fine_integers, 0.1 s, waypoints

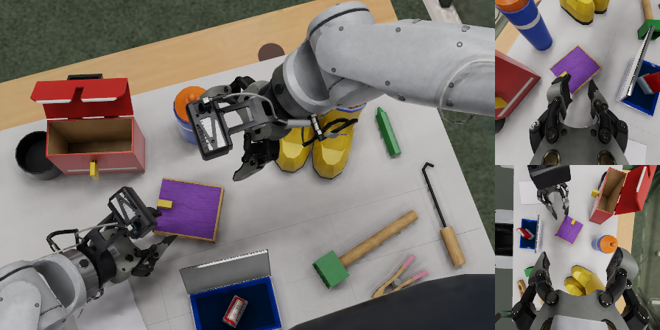R 456 0 221, 1 64 -76, 100 7 7, 110. L 387 123 74, 31 -75 -59, -92 -39 0, 30. Camera 193 38 1048, 26 -7 -96, -28 -96 0
45631,-31,22051,-17432,-19107,-7041,11020,38745,12252,7366,20222,-13355,10279,3013

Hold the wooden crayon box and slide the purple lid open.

41754,1349,12942,-20833,-16941,-6522,11498,38756,12233,7440,20204,-13369,10372,3010
